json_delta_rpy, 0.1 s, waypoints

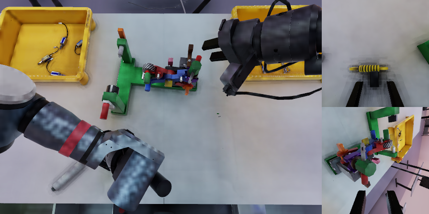R 398 -114 231, 27 69 -67, 23 62 74, 29. L 191 160 18, 29 45 -84, 84 -55 0, 31. Camera 143 3 602, 29 0 -96, 1 -100 0

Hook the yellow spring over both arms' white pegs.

{"right": {"position": {"x": -0.1, "y": -0.1, "z": -0.1}, "rotation": {"roll": 0.1, "pitch": 0.2, "yaw": 0.0}, "grip": 0.64}, "left": {"position": {"x": 1.2, "y": 2.9, "z": -2.9}, "rotation": {"roll": 0.2, "pitch": -0.6, "yaw": 0.8}, "grip": 0.67}}
